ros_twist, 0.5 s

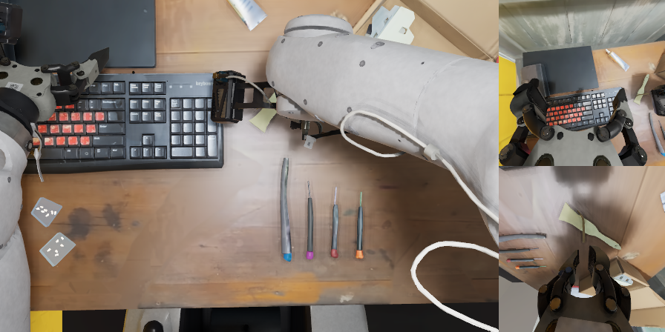R 400 -71 55, 0 1 -100, 100 -5 0, 16. L 450 240 207, 78 -14 -61, -16 -99 3, 121. Camera 290 -6 858, 1 1 -100, 1 -100 -1

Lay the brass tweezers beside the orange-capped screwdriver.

right_twist: {linear: {x: 0.000, y: 0.001, z: -0.045}, angular: {x: 0.00, y: 0.00, z: 0.00}}
right_gripper: {position: 0.016}
left_twist: {linear: {x: 0.000, y: 0.000, z: 0.000}, angular: {x: 0.00, y: 0.00, z: 0.00}}
left_gripper: {position: 0.121}
